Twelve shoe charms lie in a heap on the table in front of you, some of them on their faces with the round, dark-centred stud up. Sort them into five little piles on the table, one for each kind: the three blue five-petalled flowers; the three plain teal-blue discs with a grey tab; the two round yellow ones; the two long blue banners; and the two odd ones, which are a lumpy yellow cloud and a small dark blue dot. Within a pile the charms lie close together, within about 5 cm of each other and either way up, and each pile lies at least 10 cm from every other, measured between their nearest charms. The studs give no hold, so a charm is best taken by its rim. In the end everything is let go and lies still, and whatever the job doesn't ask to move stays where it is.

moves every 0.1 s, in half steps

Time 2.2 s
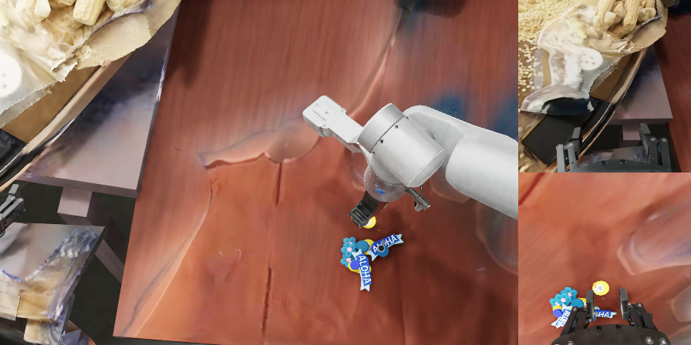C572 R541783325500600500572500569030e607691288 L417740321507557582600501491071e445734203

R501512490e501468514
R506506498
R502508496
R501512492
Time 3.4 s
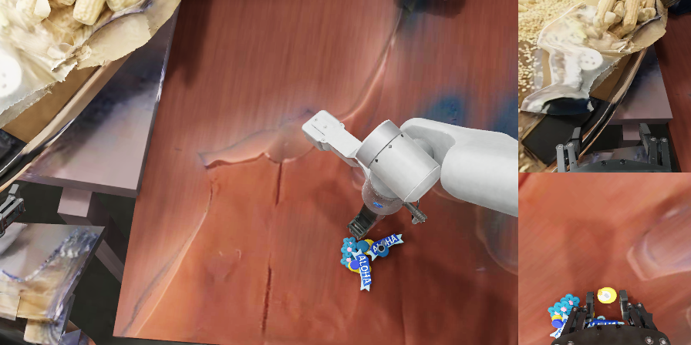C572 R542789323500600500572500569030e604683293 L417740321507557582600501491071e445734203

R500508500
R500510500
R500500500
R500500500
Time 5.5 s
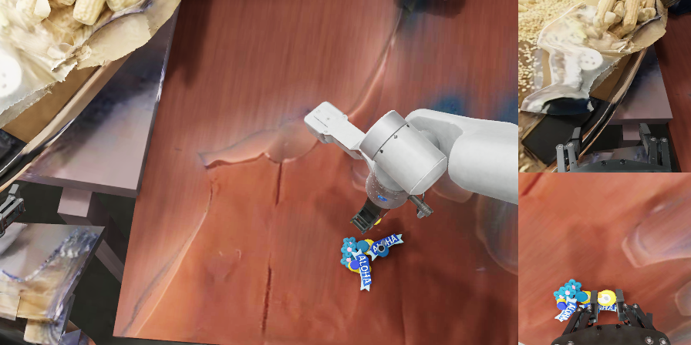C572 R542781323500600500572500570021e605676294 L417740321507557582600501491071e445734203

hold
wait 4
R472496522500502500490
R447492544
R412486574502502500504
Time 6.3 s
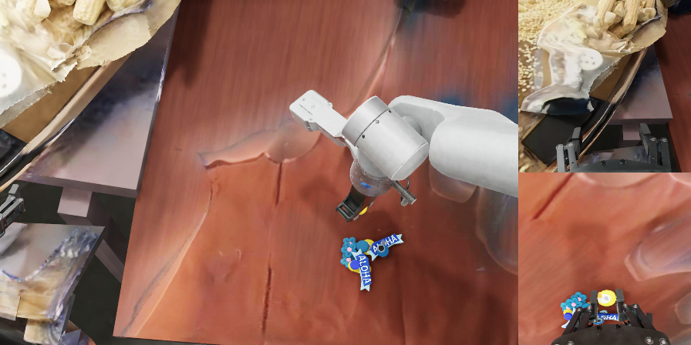C572 R535781329500600499573500569021e597677297 L417740321507557582600501491071e445734203

R397486587502504502500
R389500588502504502490
R395514587e352510519
R426538555500504500504e377514505
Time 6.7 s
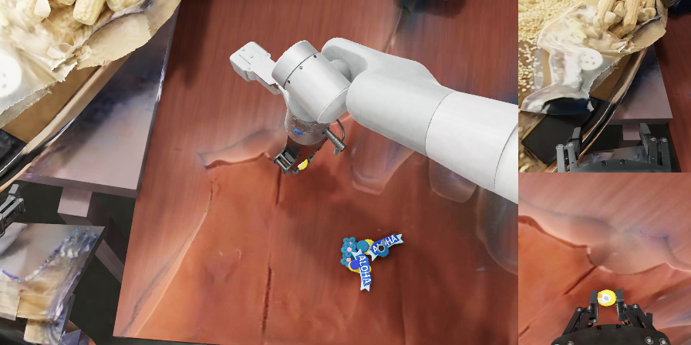C572 R514782345498600499574502567021e574680302 L417740321507557582600501491071e445734203

R463548537
R491542513500502498490
R496526498
R502510500500500498514
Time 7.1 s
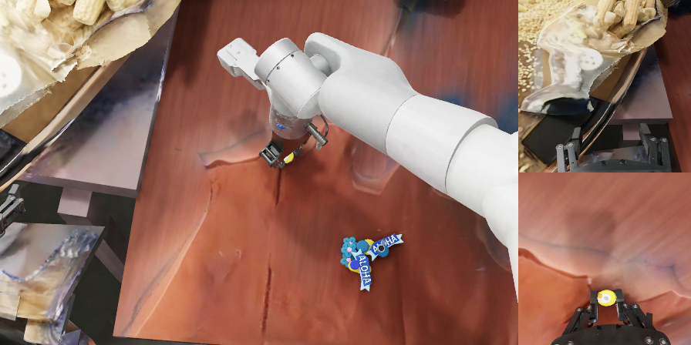C572 R511788348499600500575501566022e564683302 L417740321507557582600501491071e445734203

R500504500500500498511
R500502498500500500508
hold
Re496494502
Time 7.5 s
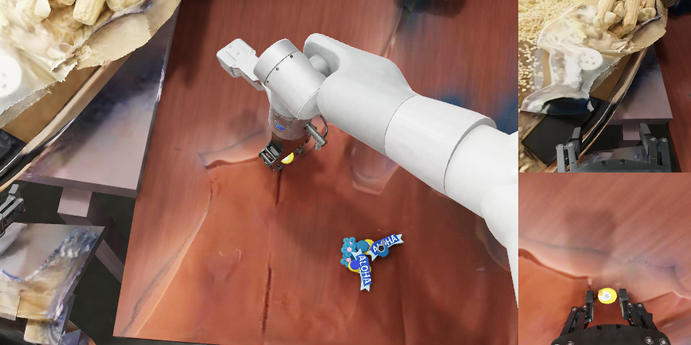C572 R511788348499600500575501566031e564683301 L417740321507557582600501491071e445734203

Re494494502
hold
hold
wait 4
R500488500
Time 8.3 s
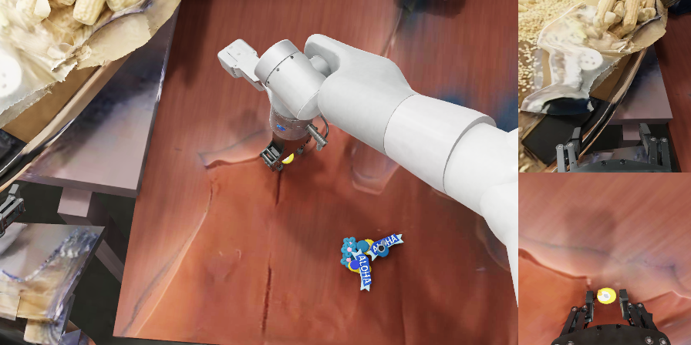C572 R511788348499600500575501566031e564681302 L417740321507557582600501491071e445734203

R500474500
R518460479502504496500
R531454456504508494500
R546462425504512494500e586458506
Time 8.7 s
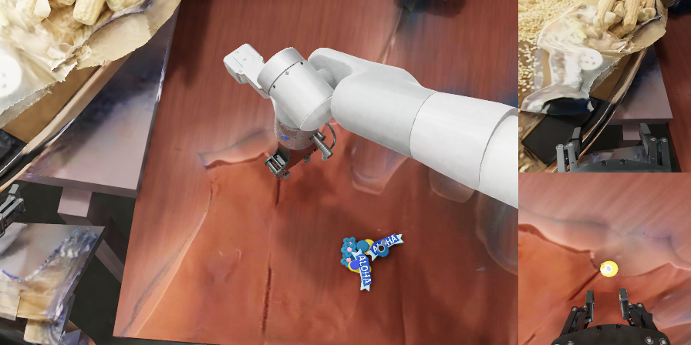C572 R515781341502600501578498562031e573677303 L417740321507557582600501491071e445734203

R557472408505514492500e590466499
R570488397505512488500
R566496391505512490500
R562504394505512492500
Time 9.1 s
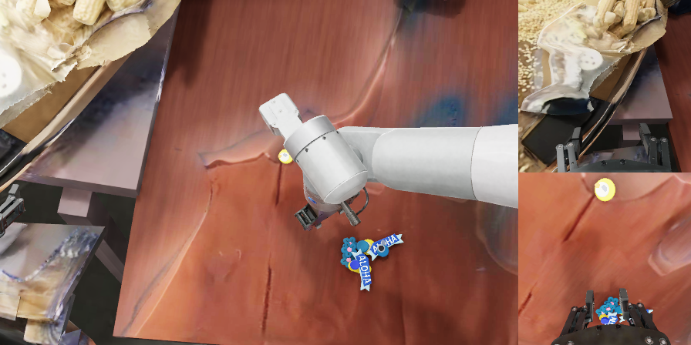C572 R527778321509599505584490554031e589673301 L417740321507557582600501491071e445734203

R560510400503512492500e562524476
R548516419503510492500e546530479
R535520432500508496500
R519512465
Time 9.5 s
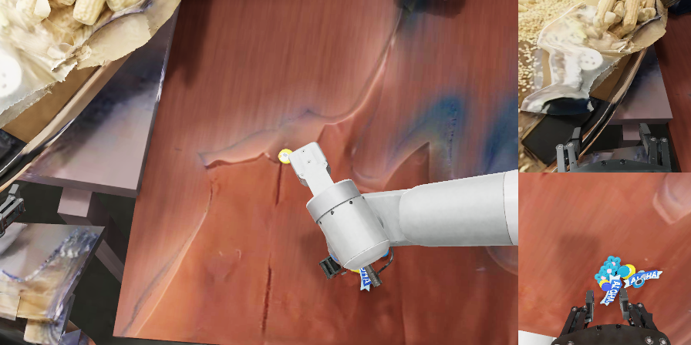C572 R535781306513599507587486548031e597676298 L417740321507557582600501491071e445734203

R511506489
hold
hold
R502510502502500498500
R502520504504500498500
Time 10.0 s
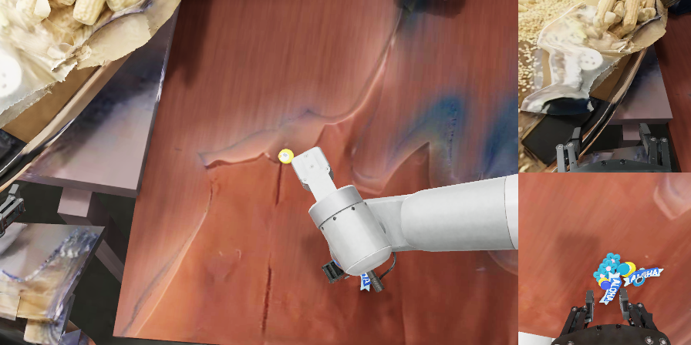C572 R536782306513599508587485548031e597677298 L417740321507557582600501491071e445734203

R502524500
R502524498
R502518500
R502514498
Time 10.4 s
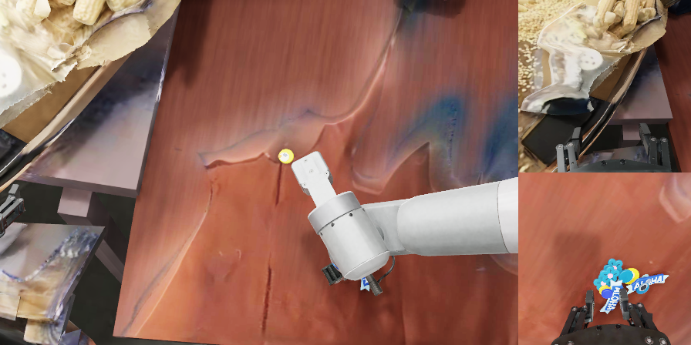C572 R536786306514599508587484547031e596679298 L417740321507557582600501491071e445734203

R502510500500500500488
R502510500500500500488
R500506500500500500480
R500504498500500500486
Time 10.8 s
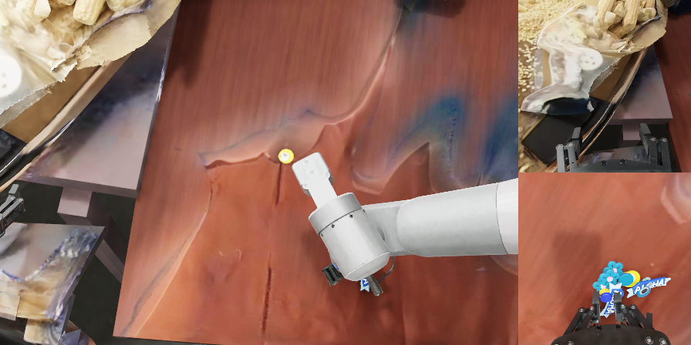C572 R536787307514599508587484547014e596680298 L417740321507557582600501491071e445734203

R500502498500500500492
hold
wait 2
R498490498500500500504
R498480498
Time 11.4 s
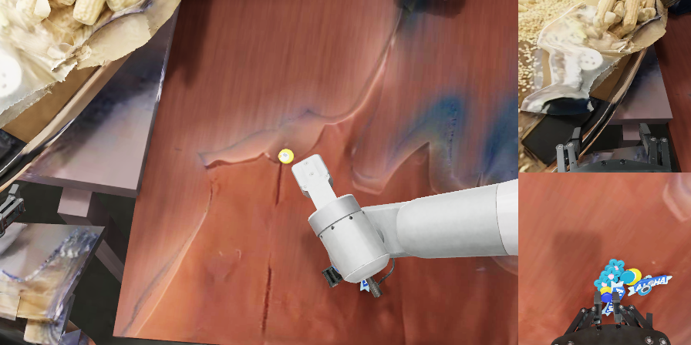C572 R536787306514599508586484548012e596679298 L417740321507557582600501491071e445734203

R496466500
R494460502
R494472504
R498488506
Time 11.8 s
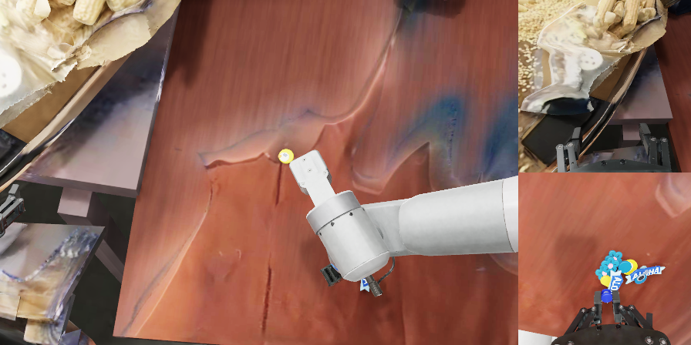C572 R535781305514599508586484548012e596677298 L417740321507557582600501491071e445734203

R500496504
R500498504
R500498504
R500498504
R500498504
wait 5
R474496502498490502500
R447494506496480504500
R411490509493470508500
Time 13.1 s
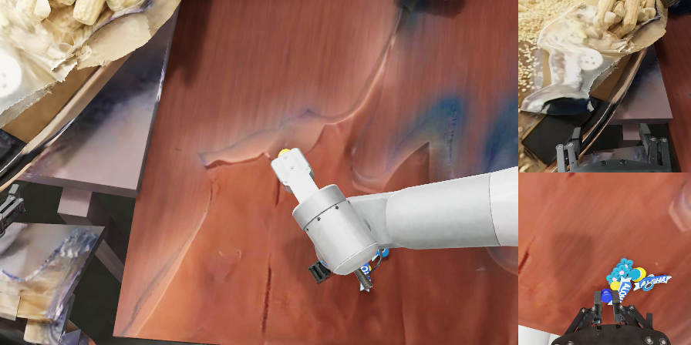C572 R529780306511599507582487556012e592677300 L417740321507557582600501491071e445734203

R395490512493466508500
R381492513493462508500
R377498513491460507500
R385512514491462507500e416536498
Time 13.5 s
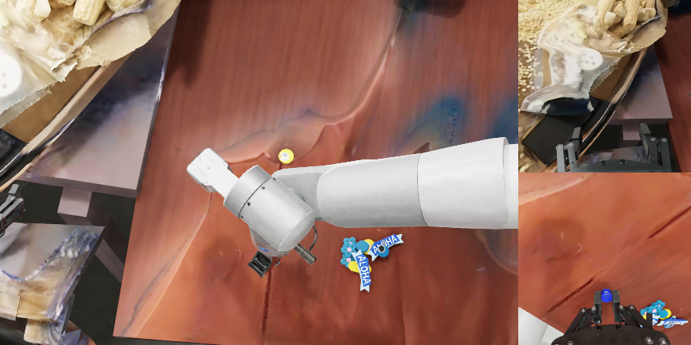C572 R506779310505600504563494577012e575679303 L417740321507557582600501491071e445734203

R395526510493464508500e421544490
R432544497491474507500
R462546495494480506500
R488536495496490502500
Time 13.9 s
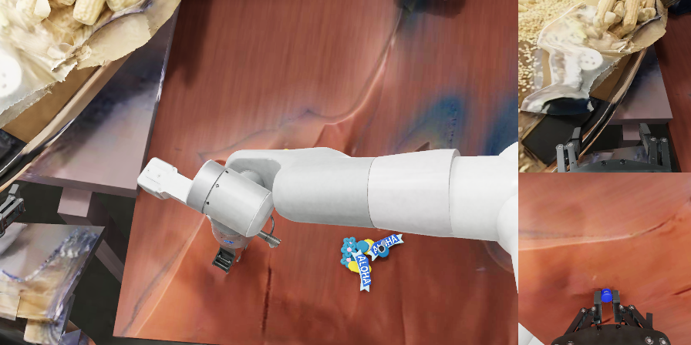C572 R494787312500600501549500587012e565685301 L417740321507557582600501491071e445734203

R495522492e480492501
R498510496498500500514e486484503
R502502502502498498507
hold
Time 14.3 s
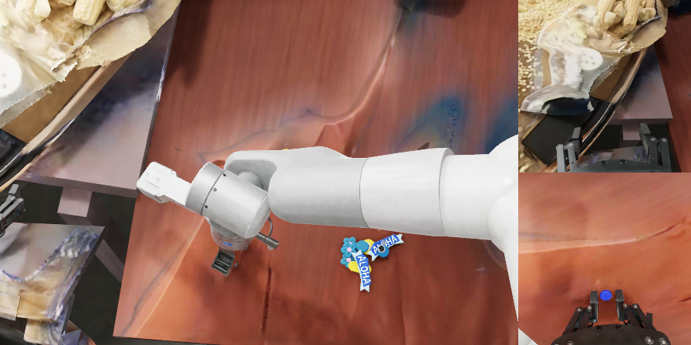C572 R493788311500600500548500588021e563684301 L417740321507557582600501491071e445734203

R498502496
R496500498
hold
hold
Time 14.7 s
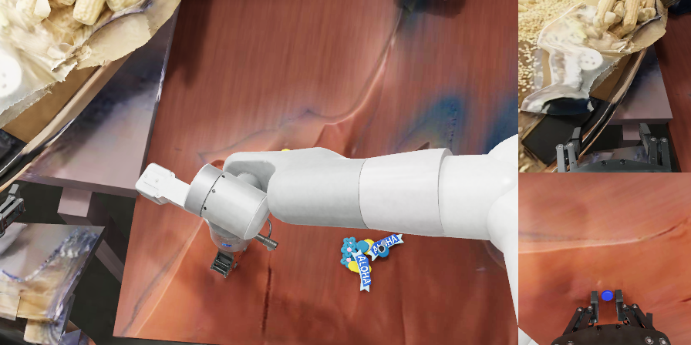C572 R493788311500600500548500588020e564684301 L417740321507557582600501491071e445734203

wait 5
R500488500
R500474500
R532460500506476502508
R564452503514452505508
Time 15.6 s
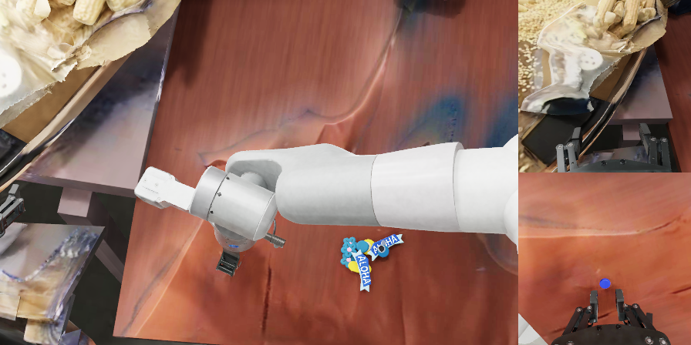C572 R496783311498600504537497593024e569679302 L417740321507557582600501491071e445734203

R606462502518434505506e605416512
R629472497520422507500e616394501
R646482501522418506500
R649490497522416506500
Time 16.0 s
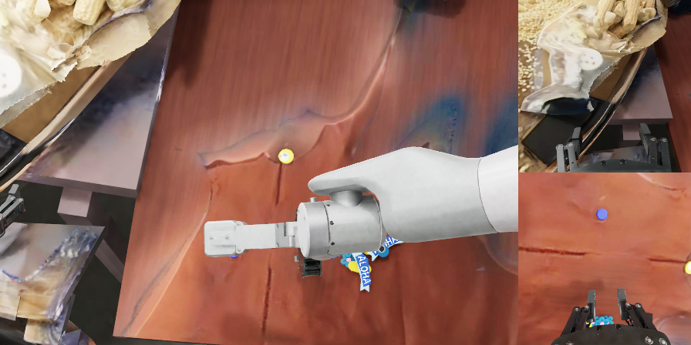C572 R519778312486598516483482597027e591663301 L417740321507557582600501491071e445734203

R649500493522418504500
R647506493520422503500e625456437
R617512493514442503500e628504429
R593518495512456503500e616530424
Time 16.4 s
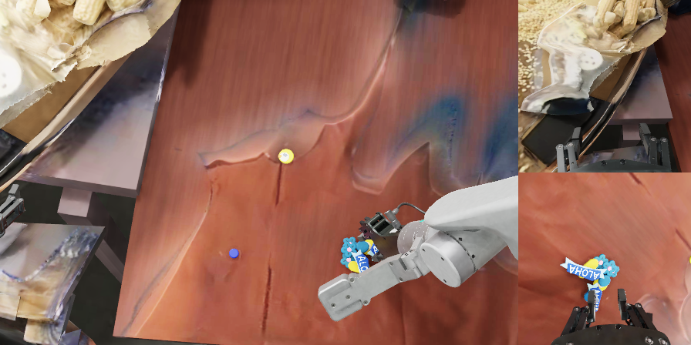C572 R542779313474594520439468572027e612655291 L417740321507557582600501491071e445734203

R553514492504480500500
R519506493
hold
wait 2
R502512504
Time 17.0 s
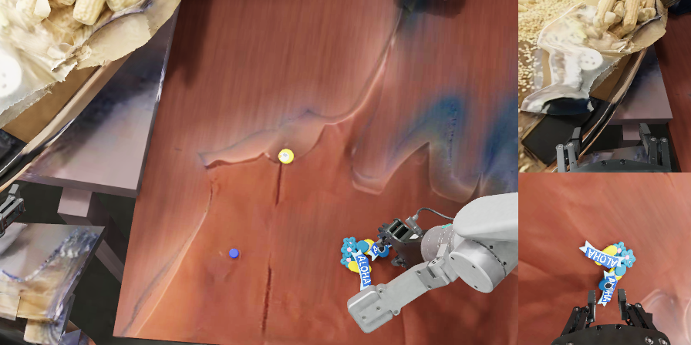C572 R547781312473594519435467569027e618658286 L417740321507557582600501491071e445734203

R499524508
R495530508e502538500
R492530503e506544496
R496522500
